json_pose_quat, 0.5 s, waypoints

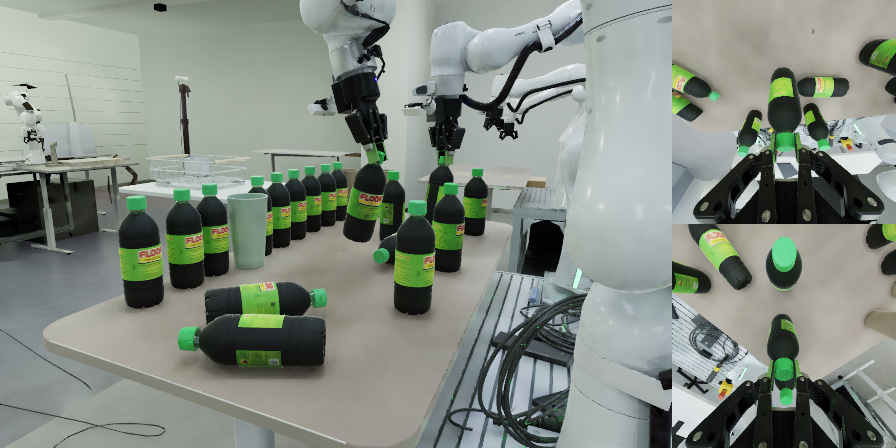R 370 -295 217, -1 -3 -100, 72 -69 1, 32. L 427 82 248, -30 4 -95, -11 -99 0, 31. Camera 98 962 315, 42 -88 -22, -90 -43 1
{"right": {"position": [0.370, -0.295, 0.217], "rotation": [0.009, 0.920, 0.393, -0.012], "gripper": 0.032}, "left": {"position": [0.427, 0.082, 0.248], "rotation": [0.010, -0.987, 0.053, 0.151], "gripper": 0.031}}

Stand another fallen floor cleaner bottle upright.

{"right": {"position": [0.333, -0.289, 0.217], "rotation": [0.015, 0.993, 0.103, -0.048], "gripper": 0.000}, "left": {"position": [0.363, 0.081, 0.247], "rotation": [-0.021, -0.975, -0.102, 0.198], "gripper": 0.000}}
